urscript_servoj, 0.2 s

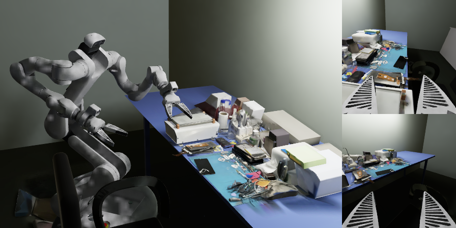R joints -148 7 8 -166 6 1 7, 281 -268 134, 93 -3 -37, -3 -100 0, 119. L joints 51 34 -8 -147 -60 75 -1, 494 54 157, 63 -61 -47, -66 -75 9, 119. Camera 1066 -1665 841, -32 88 -34, 94 34 0
servoj([-2.5892, 0.1262, 0.1344, -2.9031, 0.1092, 0.0090, 0.1212]) # right
rq_move(2) # right
servoj([0.8860, 0.5880, -0.1362, -2.5604, -1.0474, 1.3148, -0.0188]) # left
rq_move(3) # left

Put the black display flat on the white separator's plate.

servoj([0.6641, 0.6086, 0.0235, -2.4351, -1.0908, 1.3768, 0.0432]) # left
